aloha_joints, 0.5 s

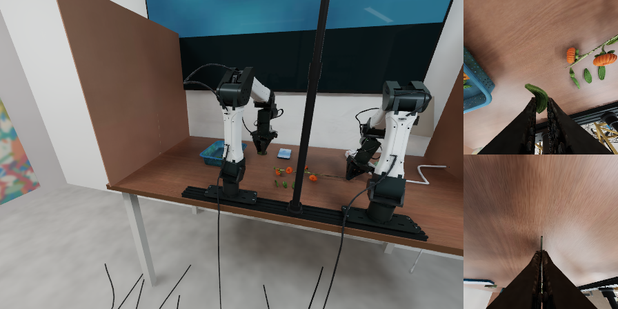R joints -9 109 63 -50 -18 74, 302 -245 21, -4 31 -95, -99 -11 1, 1. L joints -18 89 67 -67 0 8, 255 167 129, 2 0 -100, -44 -90 -1, 17. Camera -597 77 459, 89 25 -38, 27 -96 0
[-0.316, 1.555, 1.169, -1.177, -0.007, 0.134, 0.19, -0.152, 1.903, 1.104, -0.867, -0.313, 1.286, 0.01]

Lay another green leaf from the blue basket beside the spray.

[-0.853, 1.693, 1.264, -1.162, 0.007, -0.673, 0.16, -0.152, 1.903, 1.104, -0.867, -0.313, 1.286, 0.00]
